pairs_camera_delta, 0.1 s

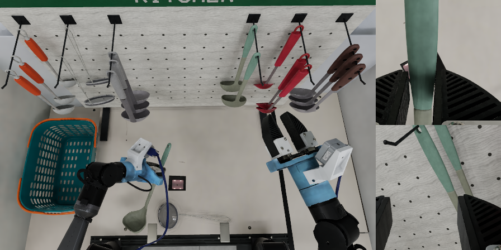R 201 -12 546, -34 -88 34, 85 -13 51, 46. L -99 149 825, 49 10 87, 81 32 -49, 17. Camera 1021, 1 -32 -95

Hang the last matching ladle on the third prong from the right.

R: position x=-15 y=+11 z=-11 rotation rx=-1.2 ry=-6.1 rz=-2.7 grip=+1 | L: position x=+29 y=-7 z=-38 rotation rx=+0.5 ry=+7.1 rz=-3.9 grip=-17
